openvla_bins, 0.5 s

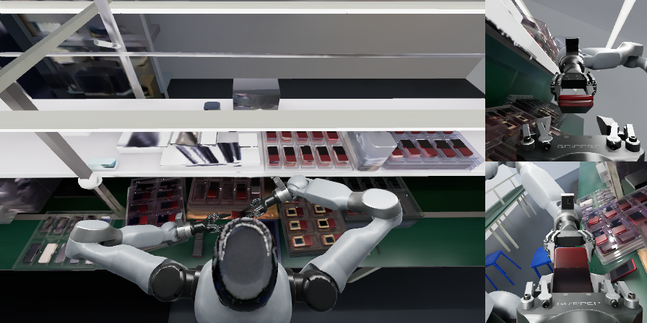R 3 255 1035, -87 49 12, -10 -40 91, 53. L -61 278 1041, 97 -23 2, 12 41 -91, 67. Camera 1282, 0 -63 -77

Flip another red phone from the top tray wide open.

128 128 128 128 128 128 91 155 122 128 129 130 129 93
